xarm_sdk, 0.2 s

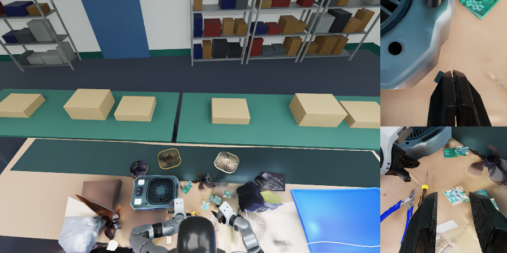R 233 -88 147, 59 64 -50, 73 -68 -1, 30. L 287 94 15, 70 6 -71, 9 -100 1, 0. Camera -61 10 1081, 67 3 -74, 2 -100 -2
right.set_servo_cartesian([233.2, -88.0, 146.9, -178.9, -60.0, 46.1])
right.set_gripper_position(309)
left.set_servo_cartesian([287.1, 94.5, 15.5, 178.9, -44.5, 6.1])
left.set_gripper_position(0)

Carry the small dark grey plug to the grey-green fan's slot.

right.set_servo_cartesian([233.3, -88.1, 146.8, -178.8, -59.9, 46.0])
right.set_gripper_position(302)
left.set_servo_cartesian([274.0, 94.0, 13.5, 179.3, -44.2, 5.8])
